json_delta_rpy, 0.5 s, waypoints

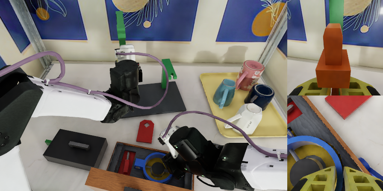R 186 -67 51, 46 42 -78, 67 -74 0, 9. L 453 90 235, 98 20 -2, 20 -98 0, 8. Camera -81 -9 606, 70 4 -71, 5 -100 -1

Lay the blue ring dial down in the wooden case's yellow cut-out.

{"right": {"position": {"x": 1.4, "y": 1.5, "z": 4.2}, "grip": 0.00}, "left": {"position": {"x": 0.0, "y": -0.2, "z": 0.3}, "grip": 0.00}}
